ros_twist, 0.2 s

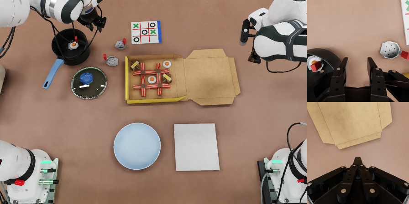R 412 -377 176, 2 -1 -100, 97 -24 2, 0. L 614 293 125, 14 -2 -99, -17 -99 0, 36. Camera -108 16 1032, 36 1 -93, 0 -100 -1

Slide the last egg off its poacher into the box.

right_twist: {linear: {x: 0.000, y: 0.000, z: 0.000}, angular: {x: 0.00, y: 0.00, z: 0.00}}
right_gripper: {position: 0.000}
left_twist: {linear: {x: 0.015, y: 0.242, z: 0.053}, angular: {x: 0.05, y: 0.19, z: 0.43}}
left_gripper: {position: 0.036}
